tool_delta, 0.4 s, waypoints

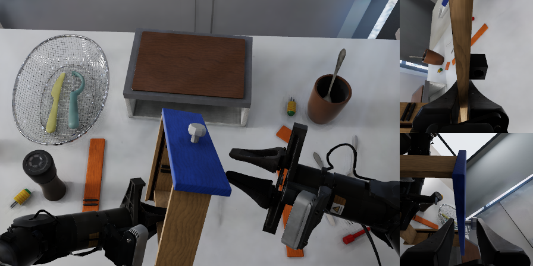R 66 539 245, -94 6 33, 17 -77 61, 31. L -40 719 226, 84 46 30, -19 76 -61, 9. Camera 861, 2 87 48, 100 -3 0

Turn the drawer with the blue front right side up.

R491492535496501502499 L509486497506503500491
